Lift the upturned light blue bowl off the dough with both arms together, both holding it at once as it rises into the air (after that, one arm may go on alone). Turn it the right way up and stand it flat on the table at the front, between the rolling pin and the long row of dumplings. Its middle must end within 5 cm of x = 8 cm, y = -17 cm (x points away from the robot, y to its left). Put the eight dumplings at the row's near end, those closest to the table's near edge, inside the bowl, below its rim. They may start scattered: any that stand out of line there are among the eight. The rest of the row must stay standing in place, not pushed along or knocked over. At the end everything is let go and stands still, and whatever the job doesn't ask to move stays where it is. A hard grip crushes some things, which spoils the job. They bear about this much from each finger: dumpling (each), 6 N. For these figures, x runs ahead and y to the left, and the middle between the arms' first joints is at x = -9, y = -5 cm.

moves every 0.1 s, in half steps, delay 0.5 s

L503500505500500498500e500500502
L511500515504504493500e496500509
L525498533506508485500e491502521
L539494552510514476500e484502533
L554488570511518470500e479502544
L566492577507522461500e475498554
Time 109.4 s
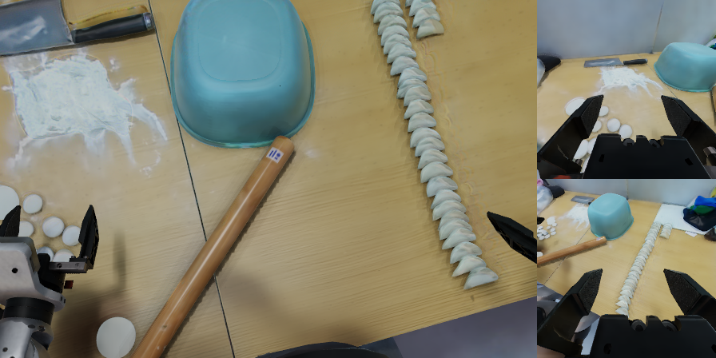C575 R563637288447557562578505562083e581627224 L439658288502532595600496499082e465649207

L577492584504524458500e473496562
L585492584500526455500e472490567
L592494583494528454500e473486572
L592494579488528456500e472478576
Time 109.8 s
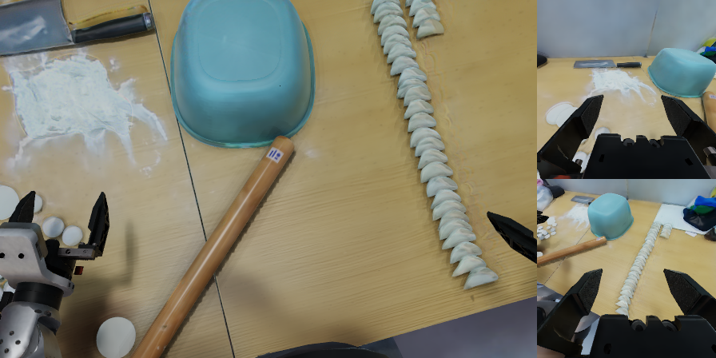C575 R563637288447557562578505562083e581627224 L444658293509528596599487495082e463649211

L588496572483526459500e474472578
L580500564478522464500e474464576
L568502559472518469500e476458575
L553502553469514474500e479452573
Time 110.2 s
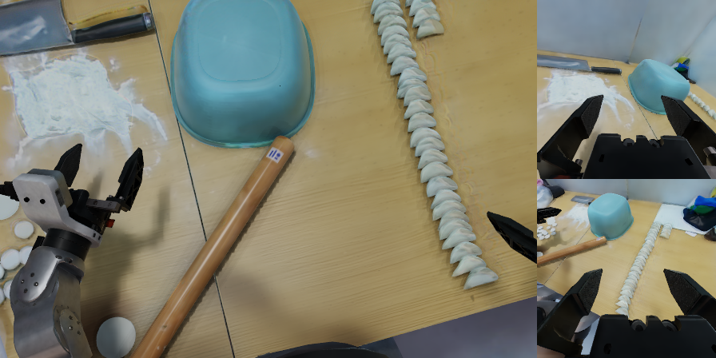C575 R563637288447557562578505562083e581627224 L456656307528522594591464481082e459648221

L536502547466508480500e482448570
L517502541466502486500e484444562
L501496539468496488500e487442556
L487490536471490491500e489442549
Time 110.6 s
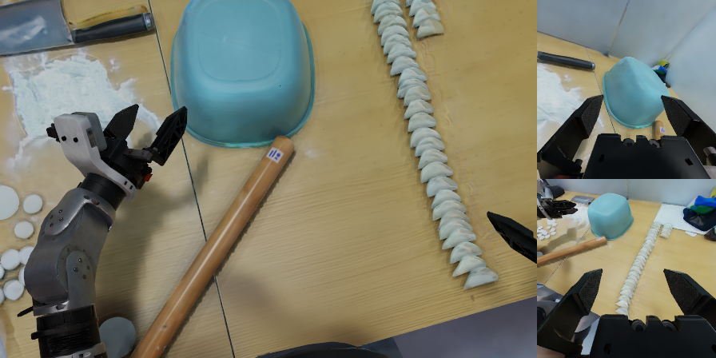C575 R563637288447557562578505562083e581627224 L471655321546524585577441475082e454642235

L476484533475486494500e492444543
L466478531481484495500e494446536
L465472529484486496500e497452532
L465468525488486497500e497458524
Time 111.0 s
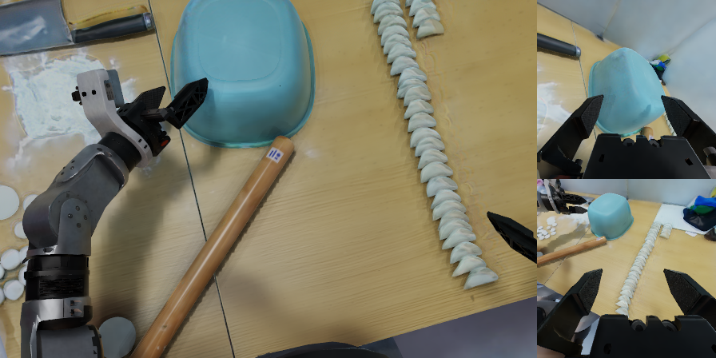C575 R563637288447557562578505562083e581627224 L475657328551536578571431486082e451634246

L473470520492488498500e498466518
L482470516499492498500e497476512
L491472514e498484508
L495472513
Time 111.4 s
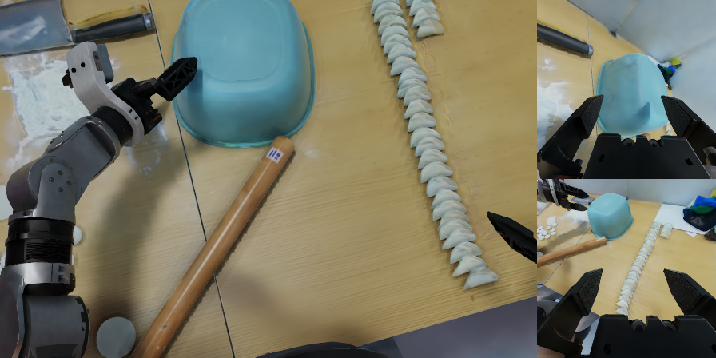C575 R563637288447557562578505562083e581627224 L471656332546546576570429500082e449627252

L497470512507498497500
L499468512507500497500
L501468513507500497500
L499472512506500499500
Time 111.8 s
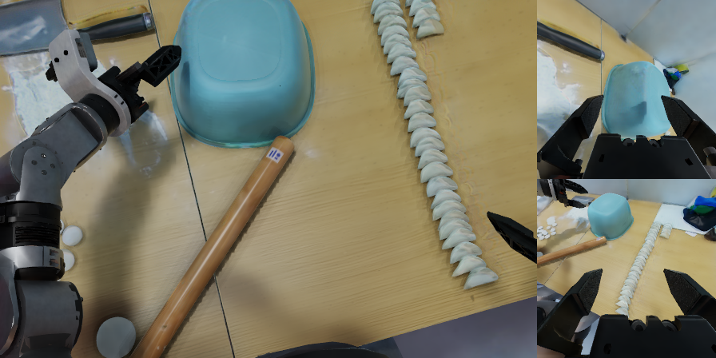C575 R563637288447557562578505562083e581627224 L467656334541551575570429510082e449622255

L500478510
L501484506
L499490504
L499492504
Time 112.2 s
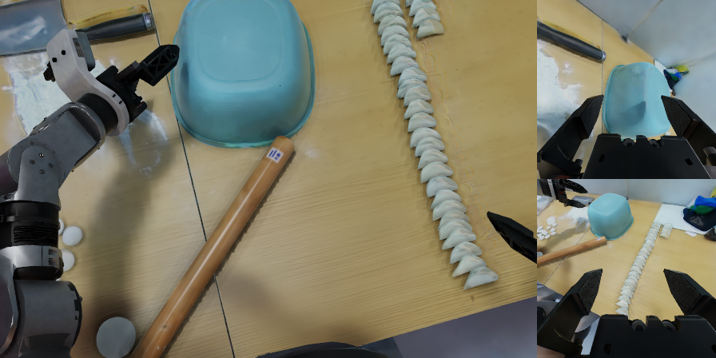C575 R563637288447557562578505562083e581627224 L467655334541551576570429510082e449622255

L500496502
hold
hold
hold
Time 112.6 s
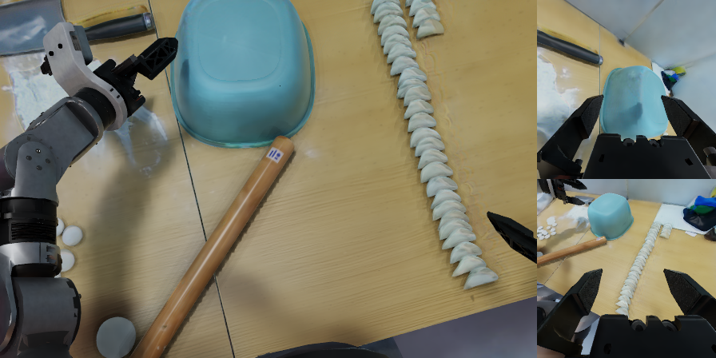C575 R563637288447557562578505562083e581627224 L467652335541549577569428509082e449621255

R497500503e500502502
R491502510503498505500e499504506
R482502523506496512500e497510514
R469502536508494518500e495514521
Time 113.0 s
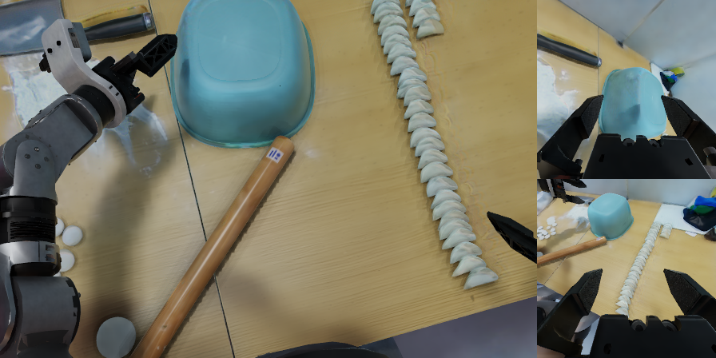C575 R563637288447557562578505562083e581627224 L467652335541549577569428508082e449621255

R457502545511492525500e495518530
R446502555511492531500e492520535
R438498564512492538500e490522541
R428494572511494542500e489522549
R423492575508498545500e486520552
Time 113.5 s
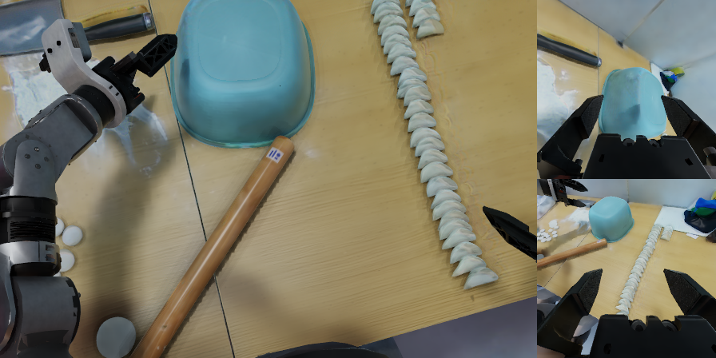C575 R561637290444554563578507563083e581629225 L467652335542549577569428508082e449621255

R418492577503502548500e483520556
R418494579499504549500e478518559
R417498581493508550500e475514562
R418504579483512545500e475510562
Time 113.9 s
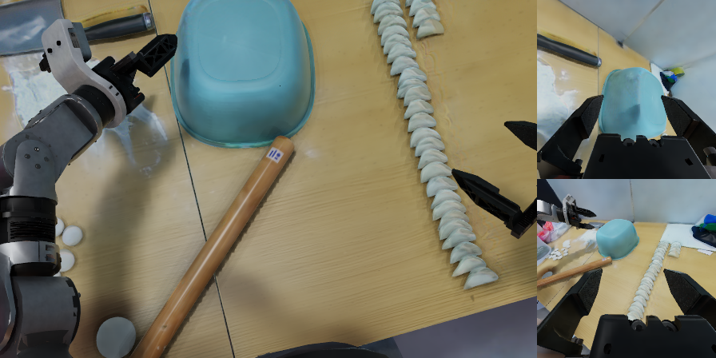C575 R551637302433535565573518566083e579633233 L467652335542549577569428508082e449621255

R421514576476516542500e473506562
R426524571470518534500e472502559
R434536565465520527500e470498557
R439546558462520520500e471494555
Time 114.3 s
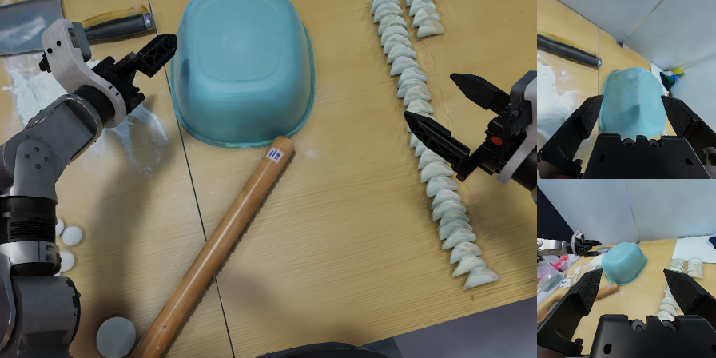C575 R539636315429518568569534564083e576636242 L467652335542549577569428508082e449621255

R445552549460520513500e472492551
R456554541461520507500e473490545
R464552531465520502500e476488540
R474548523467518499500e480488534
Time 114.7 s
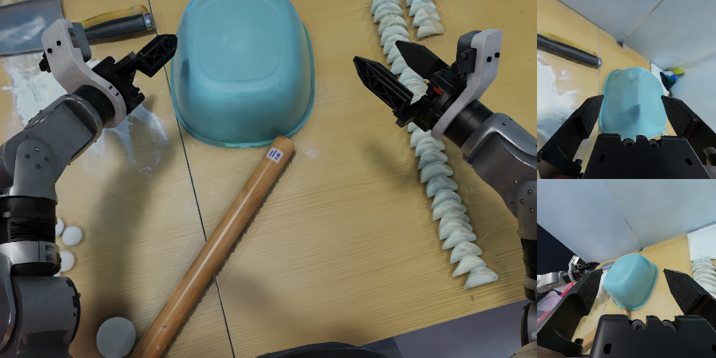C575 R525640331434514574566559547083e571637254 L467652335541549577569428508082e449621255

R479536518474516496500e483488529
R487524513482512496500e486490524
R489508510490506498500e490494516
R492494506e494496509
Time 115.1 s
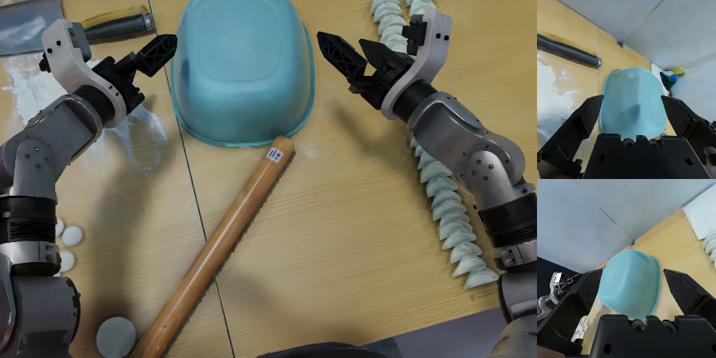C575 R519650337442528577568569526083e567636261 L467652335541549577569428508082e449621255

R492484506
R488480506
R490478508505500505500
R490478508505500505500
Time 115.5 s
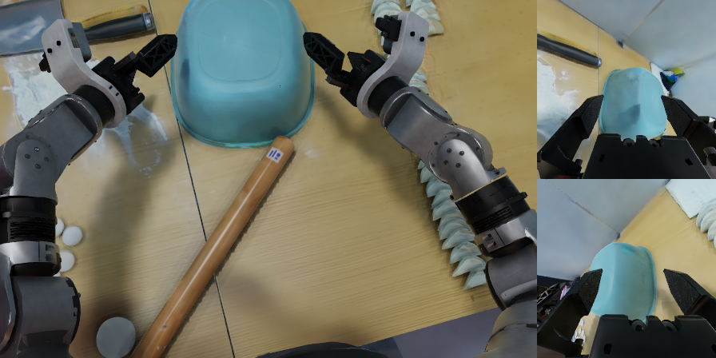C575 R517659340452543576572569507083e564634265 L467652335541549577569428508082e449621255

R492482506
R495486503
R498490501
R498494501
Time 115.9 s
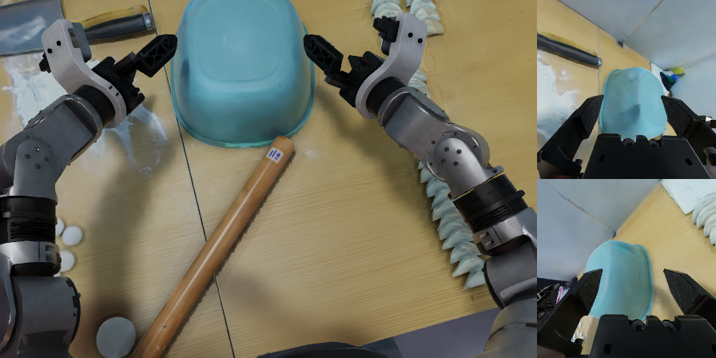C575 R517660340452544576573568506083e564634266 L467652335541549577569428508082e449621255

hold
hold
hold
hold
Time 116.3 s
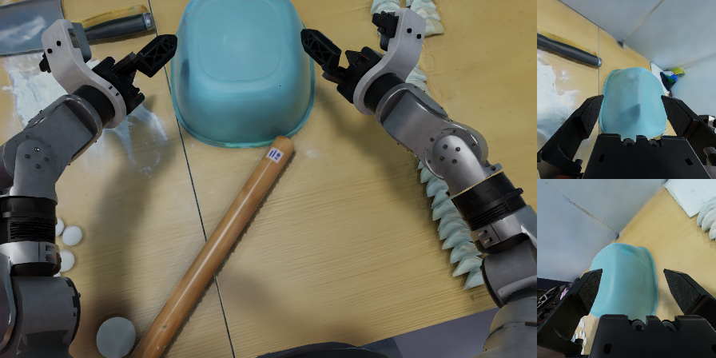C575 R516657340451542577571570507083e563634266 L467652335541549577569428508082e449621255

R494508501500498498500 L510508502500498500500
R485512503 L517516506
R476516505500496498500 L526520510500496498500
R474518504 L528520511
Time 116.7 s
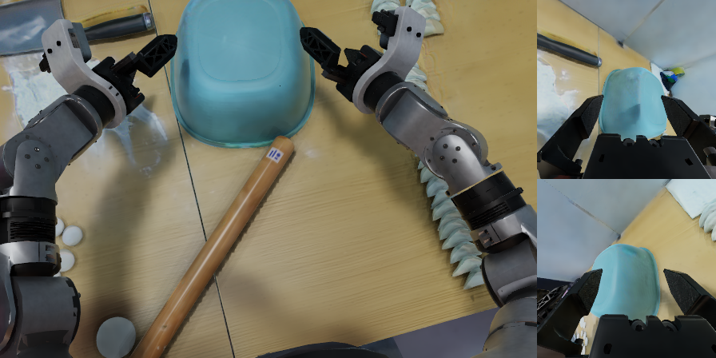C575 R516657341451542577571570507083e563634266 L467652335541549577569428508082e449621255

R477520503499496498500 L524522510
R477520503 L522526509500496502500
R475520502500494498500 L525526508
R475520502 L524524510500496500500
R473518500 L525520506
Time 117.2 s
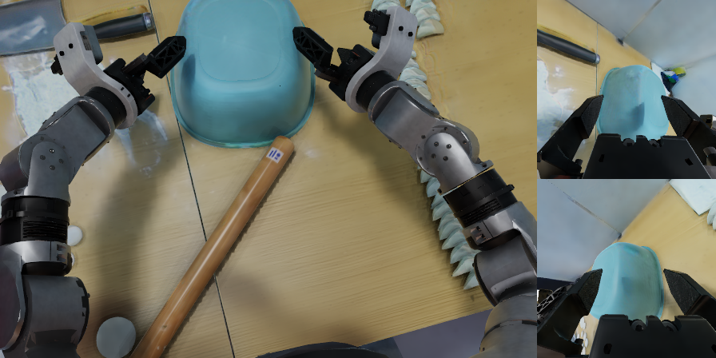C575 R513658341451541576571570508083e561634267 L469654336541548577569428509082e451622256

R468514495 L532514505
R477508495 L523506505
R477506495 L530502505
R472504496 L530502503
